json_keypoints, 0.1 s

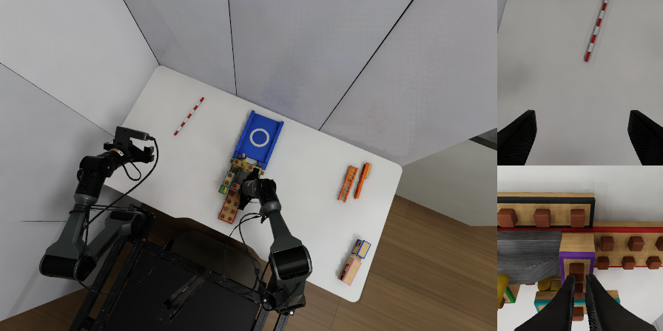R 280 -10 81, -3 36 -93, -100 -5 1, 8. L 248 364 236, 52 9 -85, 15 -99 -1, 76. Camera 153 -96 1151, 20 10 -97, 42 -91 0
{"right": {"points": [283.0, -52.6, 193.5, 293.7, -9.0, 81.3, 265.4, -10.4, 81.6]}, "left": {"points": [185.2, 353.7, 337.7, 255.3, 316.3, 235.7, 240.6, 411.5, 236.2]}}

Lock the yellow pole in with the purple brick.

{"right": {"points": [282.4, -59.6, 193.4, 289.5, -3.9, 86.8, 269.5, -4.8, 86.9]}, "left": {"points": [185.5, 353.7, 337.7, 255.6, 315.9, 235.6, 240.8, 412.0, 236.2]}}
